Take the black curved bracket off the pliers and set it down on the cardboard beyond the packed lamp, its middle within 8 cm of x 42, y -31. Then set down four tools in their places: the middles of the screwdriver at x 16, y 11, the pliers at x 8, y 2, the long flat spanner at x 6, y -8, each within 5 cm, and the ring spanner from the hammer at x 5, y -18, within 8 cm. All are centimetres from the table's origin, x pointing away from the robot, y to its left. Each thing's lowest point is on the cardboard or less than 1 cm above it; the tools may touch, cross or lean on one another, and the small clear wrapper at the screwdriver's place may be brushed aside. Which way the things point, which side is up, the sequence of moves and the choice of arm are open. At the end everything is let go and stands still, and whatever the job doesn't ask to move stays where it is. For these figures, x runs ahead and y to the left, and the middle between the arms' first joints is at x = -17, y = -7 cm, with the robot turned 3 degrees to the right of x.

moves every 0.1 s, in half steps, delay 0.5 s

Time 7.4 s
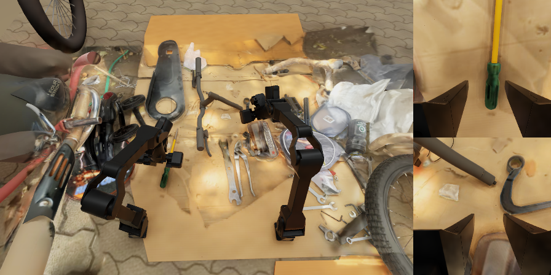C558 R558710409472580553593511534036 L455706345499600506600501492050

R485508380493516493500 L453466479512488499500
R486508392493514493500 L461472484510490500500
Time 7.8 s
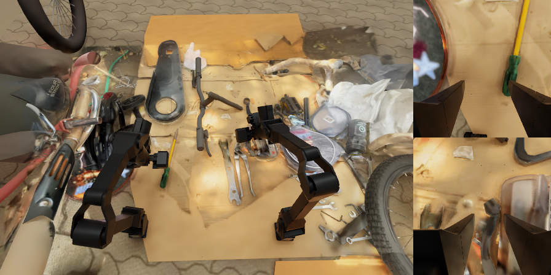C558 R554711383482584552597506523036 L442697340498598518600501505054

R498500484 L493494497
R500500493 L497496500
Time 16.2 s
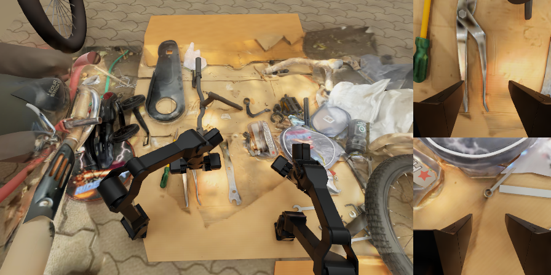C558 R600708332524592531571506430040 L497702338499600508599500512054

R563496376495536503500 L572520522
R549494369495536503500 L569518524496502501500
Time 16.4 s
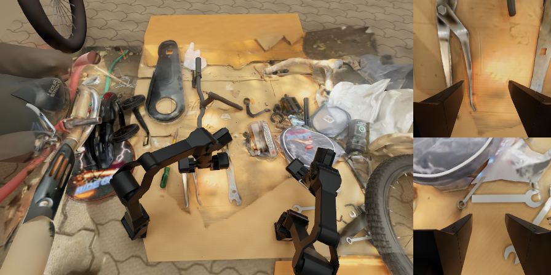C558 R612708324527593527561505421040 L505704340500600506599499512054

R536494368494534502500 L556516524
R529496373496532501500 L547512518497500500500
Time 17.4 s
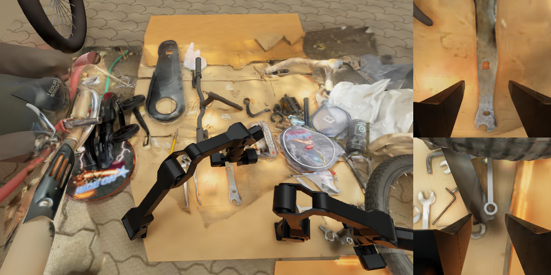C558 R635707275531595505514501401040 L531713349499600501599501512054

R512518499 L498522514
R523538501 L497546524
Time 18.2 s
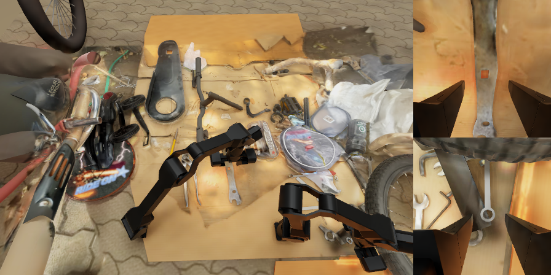C558 R638713275532595506515501401040 L530720352499600501599501512054

R500502500499500498475 L500504500498500501460
R498500501500500500483 L500502500500500500468
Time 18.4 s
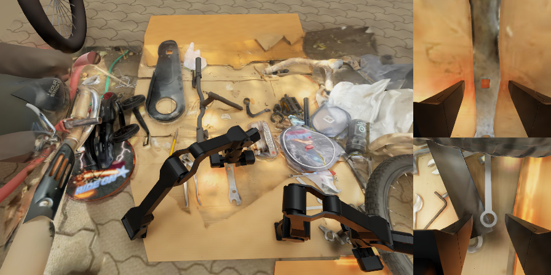C558 R638717275532595506515501401040 L531725352499600501599501512054

R498500501500500500483 L500502500500500500468
R498500501500500500483 L498502501500500500468
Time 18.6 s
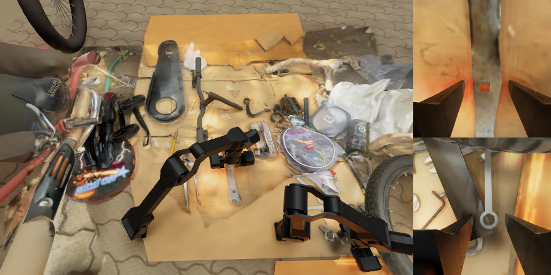C558 R638718275532595506515501401026 L531725352499600501599501512040

hold
R496490498 L500488500
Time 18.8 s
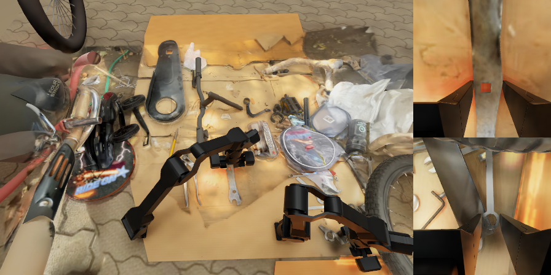C558 R638718275532595505515501401019 L531725352498600500599502511033

R491480494 L499476498
R484480492 L500470500
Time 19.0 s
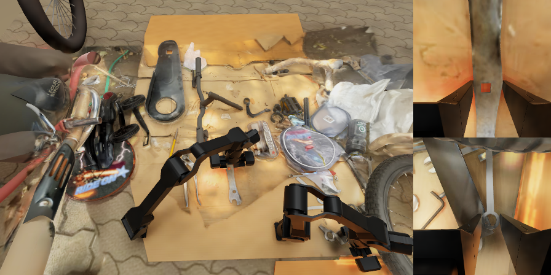C558 R638718275532595505515501401019 L531725352499600500599501511033

R481486491 L500466500
R488494494 L500480500
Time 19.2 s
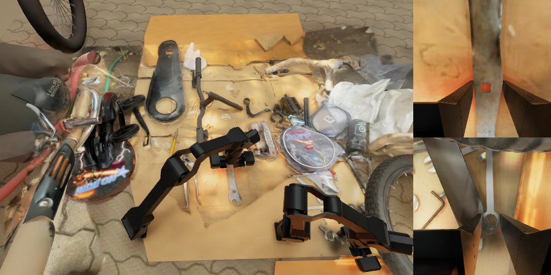C558 R638718275532595505515500401019 L531725352498600500599501511033

R498496497 L500490500
hold
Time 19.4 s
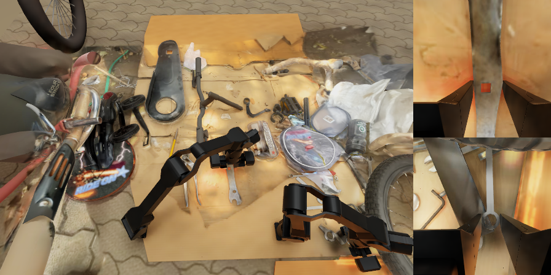C558 R637717275531595505514501401019 L531724352499600500599501511033

hold
hold
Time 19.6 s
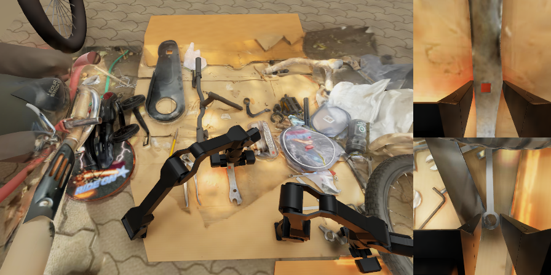C558 R635715274532595505515501401019 L531721352498600500599502511033

hold
hold
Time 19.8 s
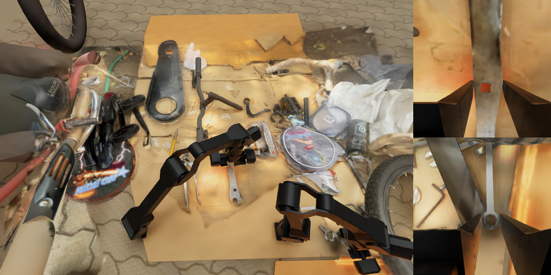C558 R634715273531595505515501401019 L531720352498600500599502511033

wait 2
R474494494 L477502485500512500490
R448488486 L456502470500526500490
R415476477 L434504456500538500490
R393468474500500503490 L424504449500544500490
R413466489501494502490 L447516464501530502490
R441466508501488502490 L473528483501516502490
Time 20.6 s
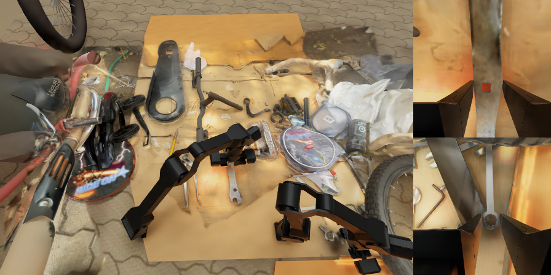C558 R633714273533594505514500401019 L529719351498600500600502510033

R482472557503470498490 L495524496
R504478598506454495490 L497518500
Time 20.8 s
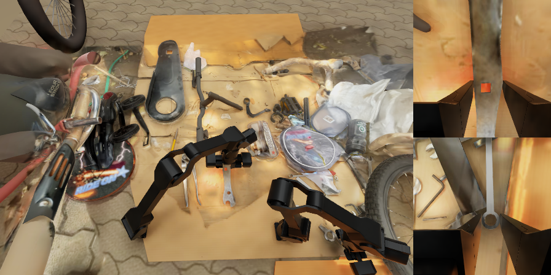C558 R626712270533594505514500401019 L523719347499600500600501497033

R503486628511438495490 L502508503500500500522
R496486636511434495490 L500504503500500500522
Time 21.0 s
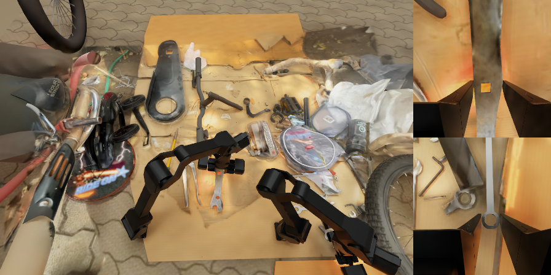C558 R615709269531595506516501401019 L516721342498600500599501483033

R469498635511430495490 L501500502500500500521
R446508630512428496490
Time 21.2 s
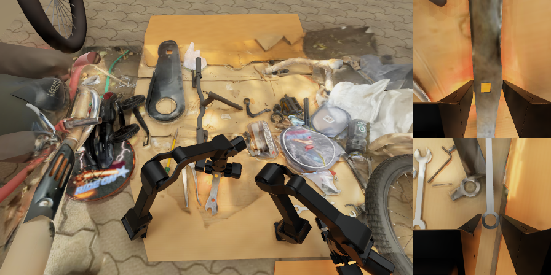C558 R613705273531595509525501403019 L515723341499600500598501482033

R424518616512428496490 L502476499
R412520607511430495490 L500452493
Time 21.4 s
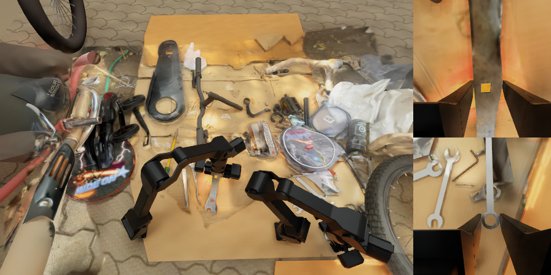C558 R614704286530593519544504410019 L516724341499600500598501482033

R395526583511432495490 L476426488502498499500
R381530564511432495490 L451412483503496498500
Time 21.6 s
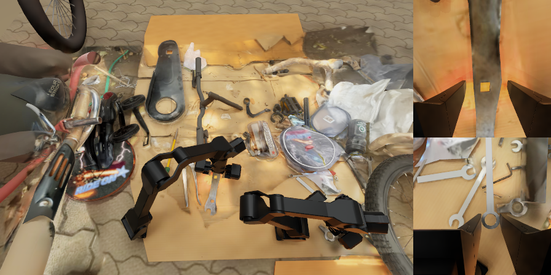C558 R612703300526592530565506424019 L516724342499600500598501482055

R371532533510438497490 L413430486509490499500
R370532514509442496490 L386452486512488499500
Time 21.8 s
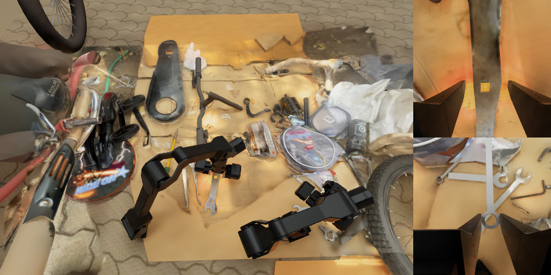C558 R604704312518590539583508444019 L516723342499600500598501482053

R421520503506468498490 L423482492506492501500
R416520499506466498490 L424482493506494501500
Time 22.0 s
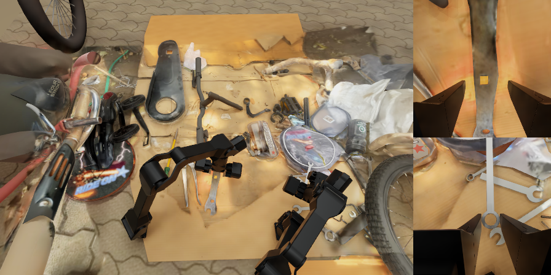C558 R594707321510588546594508466019 L514716340499600500598501481053

R387528497508456497490 L401476490509492499500
R378532494508450497490 L372472486512488499500
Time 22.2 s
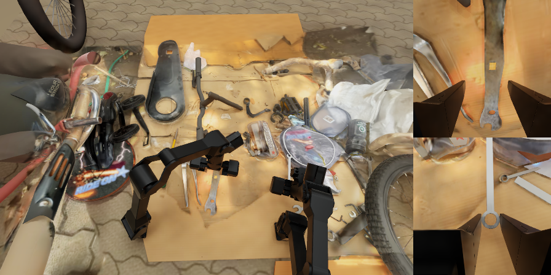C558 R581710325499587550599507489019 L507707339500600502599500484053

R397528497508458497490 L373470488512488499500
R438534500505474497490 L373470488512488499500
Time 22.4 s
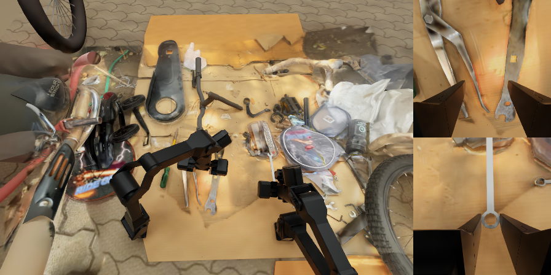C558 R571713326493585552600507503019 L497705338499600506599501488053

R470542499502490499490 L372472486510488500500
R494534499 L386474488510490500500
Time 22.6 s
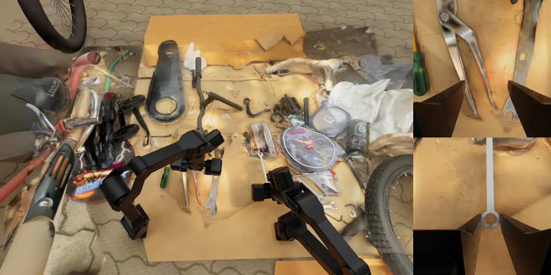C558 R564714325487585552599506514019 L491703337500600507599500490053

R499522498 L399478489509490499500
R500510500500500500523 L433486492506494498500
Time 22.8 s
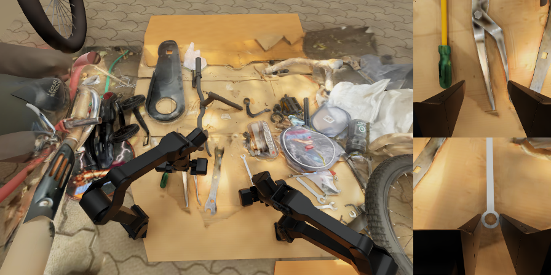C558 R550718325479584550594504534019 L475699335500599512600500495053

R503506500500500500523 L459492495
R501502502500500500521 L484496499
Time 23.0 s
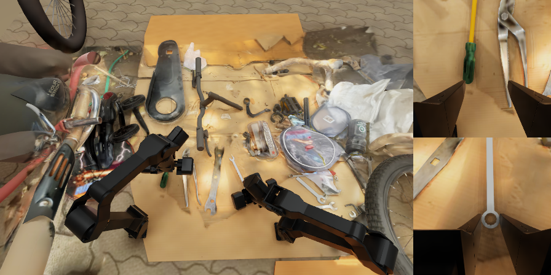C558 R547722325477583550592502538019 L462696334500599516600500499053

L494498499
hold
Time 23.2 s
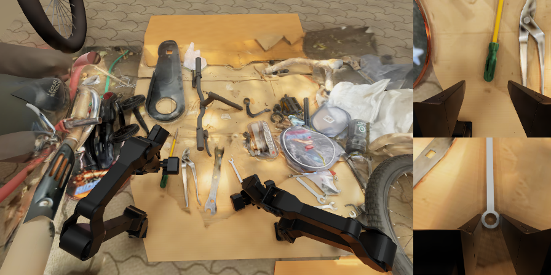C558 R546724325477583550592503538019 L452693333500598520600500503053

hold
hold
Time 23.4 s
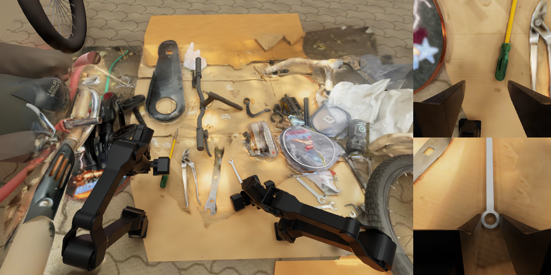C558 R546725325476583550592503538040 L447692333500598521600499504053

hold
hold
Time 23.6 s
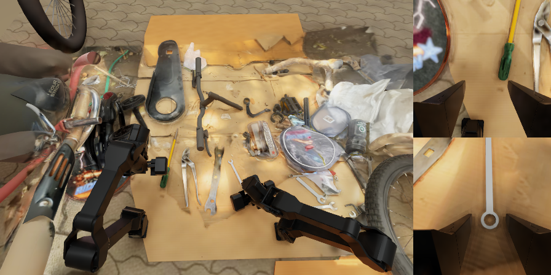C558 R546725325476583550592503538041 L446692333500598520600499503053

R502476499
R500450500
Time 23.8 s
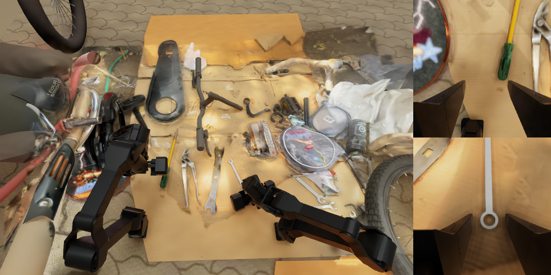C558 R547725325477583551593503538040 L447692333500598520600499503053

R523422505493512497500
R548408512485524496500
R577416518474538491500
R591432521470544489500
R576456517475538493500
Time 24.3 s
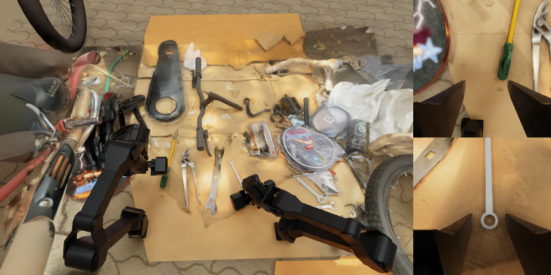C558 R547721325477584550592503538040 L447692333500598520600499503053

R553468512485526496500
R522484506492512499500
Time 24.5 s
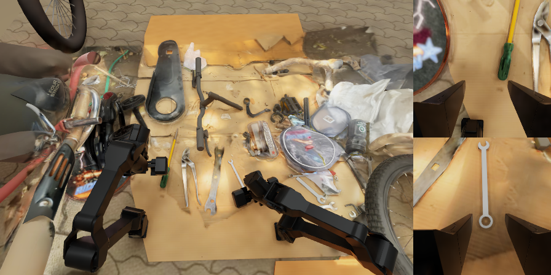C558 R551712326483586547595503530040 L447692333500598520600499503053

R507494503
hold
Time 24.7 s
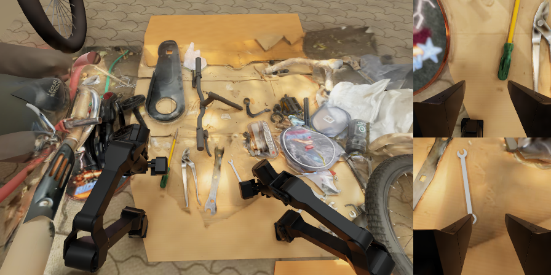C558 R560705328492591540599502515040 L447692333500598520600499503053

hold
hold
